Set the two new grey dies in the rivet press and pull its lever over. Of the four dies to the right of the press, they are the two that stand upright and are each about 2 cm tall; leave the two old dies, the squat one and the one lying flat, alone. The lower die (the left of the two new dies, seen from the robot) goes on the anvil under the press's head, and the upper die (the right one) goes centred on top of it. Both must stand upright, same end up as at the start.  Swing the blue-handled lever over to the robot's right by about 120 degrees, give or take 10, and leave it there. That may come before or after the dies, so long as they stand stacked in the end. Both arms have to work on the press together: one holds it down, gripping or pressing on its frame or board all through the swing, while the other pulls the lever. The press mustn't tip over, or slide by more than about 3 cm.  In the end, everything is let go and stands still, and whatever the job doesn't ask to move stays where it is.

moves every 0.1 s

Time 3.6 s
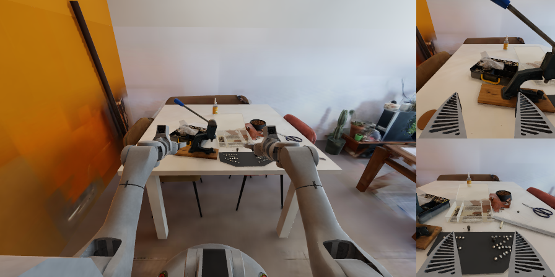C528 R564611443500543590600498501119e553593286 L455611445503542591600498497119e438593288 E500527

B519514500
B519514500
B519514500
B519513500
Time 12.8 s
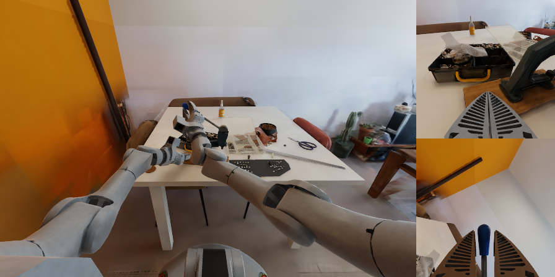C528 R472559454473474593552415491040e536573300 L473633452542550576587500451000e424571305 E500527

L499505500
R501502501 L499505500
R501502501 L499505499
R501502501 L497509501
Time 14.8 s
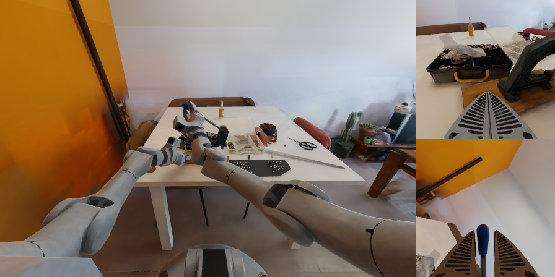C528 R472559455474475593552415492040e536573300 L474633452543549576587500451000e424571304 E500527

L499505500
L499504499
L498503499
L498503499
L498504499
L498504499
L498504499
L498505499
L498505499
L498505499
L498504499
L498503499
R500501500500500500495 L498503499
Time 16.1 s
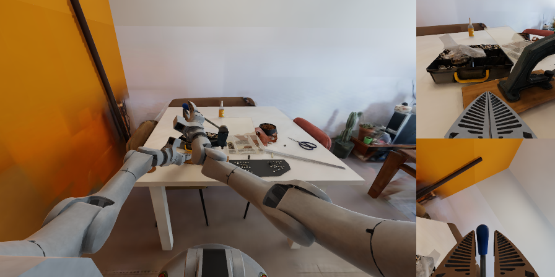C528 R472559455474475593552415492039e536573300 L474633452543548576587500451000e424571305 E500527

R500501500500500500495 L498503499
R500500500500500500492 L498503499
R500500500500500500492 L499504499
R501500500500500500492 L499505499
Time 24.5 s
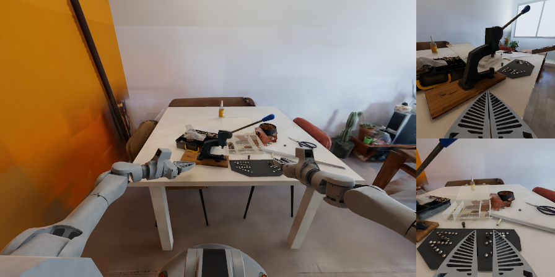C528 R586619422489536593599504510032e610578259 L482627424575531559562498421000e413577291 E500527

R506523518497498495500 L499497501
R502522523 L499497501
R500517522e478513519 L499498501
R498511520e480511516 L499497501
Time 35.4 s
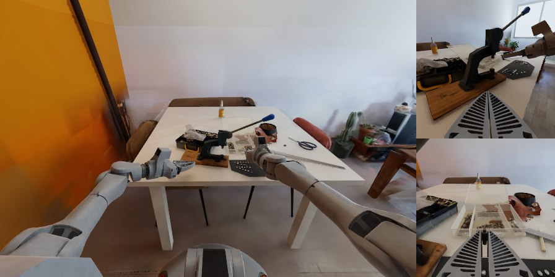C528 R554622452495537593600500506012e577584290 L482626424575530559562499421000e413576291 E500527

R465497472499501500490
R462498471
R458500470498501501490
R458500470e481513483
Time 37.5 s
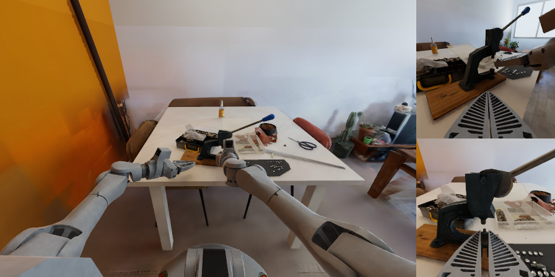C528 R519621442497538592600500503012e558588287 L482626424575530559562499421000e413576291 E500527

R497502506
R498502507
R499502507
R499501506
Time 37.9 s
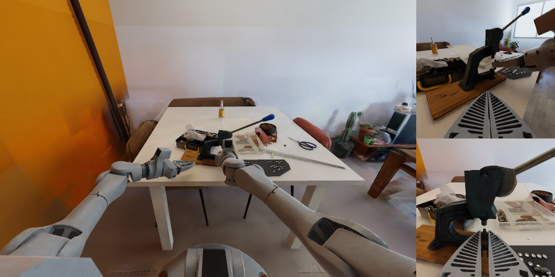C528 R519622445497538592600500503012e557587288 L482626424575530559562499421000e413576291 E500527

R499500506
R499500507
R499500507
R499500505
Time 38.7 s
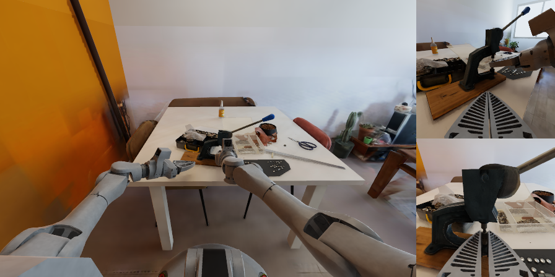C528 R519623448497538592600500503012e556585291 L482626424575530559562499421000e413576291 E500527

hold
R499500500500500500520
R499500500500500500520
R500501500500500500518
hold
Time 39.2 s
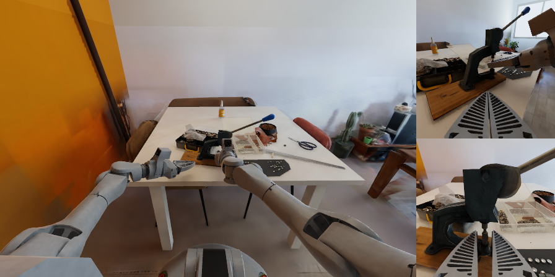C528 R518623448497538593600500503030e556586290 L482626424575530559562499421000e413576291 E500527

hold
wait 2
R500500492
R500499485
R502502477
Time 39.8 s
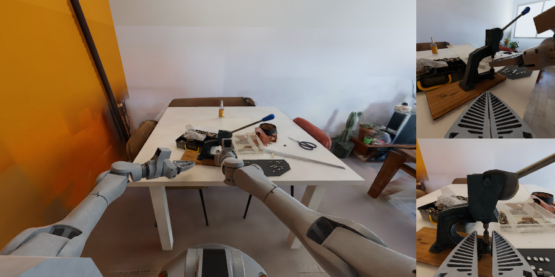C528 R518621445497537593600500503030e557587289 L482626424575530559562499421000e413576291 E500527

R504503474
R504501469
R504499465
R503501471
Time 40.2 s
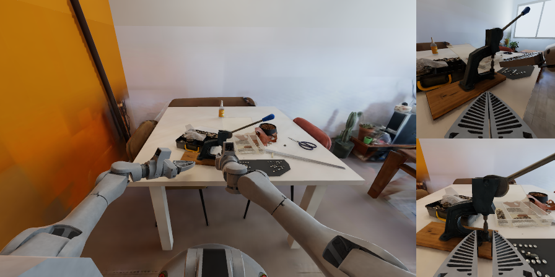C528 R518619433497536593600500503030e562592280 L482626424575530559562499421000e413576291 E500527

R503503478
R503504488
R502505495
R502504498
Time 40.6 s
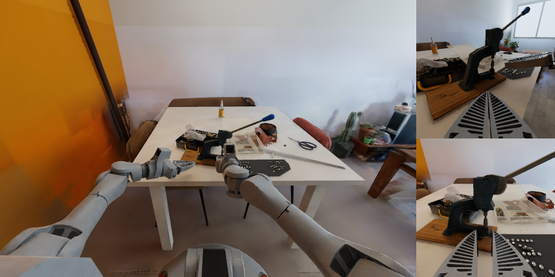C528 R518618429497537593600500503030e563593277 L482626424575530559562499421000e413576291 E500527

R502504498
R502504498
R502504498
R502503499
R502503499
R501502499
R501502499
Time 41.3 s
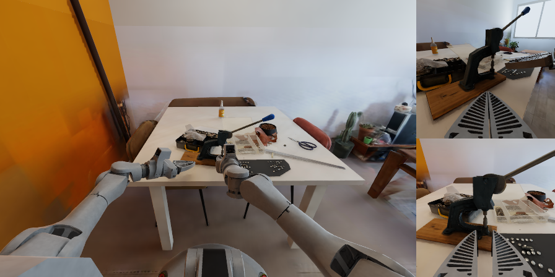C528 R519619429497537593600500503030e563593277 L482626424575530559562499421000e413576291 E500527

R501502499
R501502499
R501503499
R501502500
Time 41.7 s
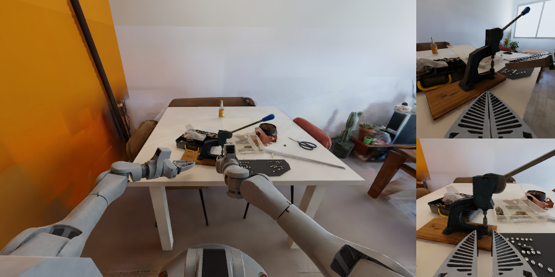C528 R519619429497537593600500503030e563593277 L482626424575530559562499421000e413576291 E500527

hold
hold
hold
hold
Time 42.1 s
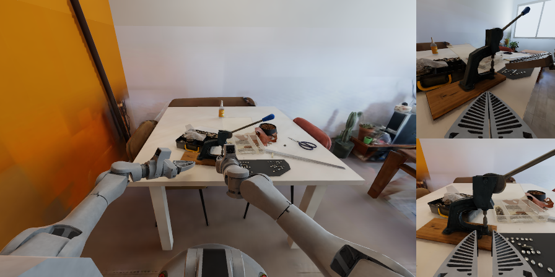C528 R519619429497538593600500503030e563593277 L482626424575530559562499421000e413576291 E500527

hold
hold
hold
hold
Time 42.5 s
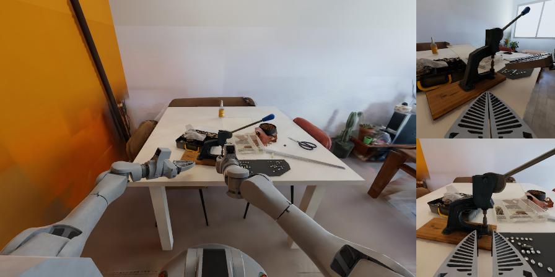C528 R519619429497538593600500503030e563593277 L482626424575530559562499421000e413576291 E500527

done
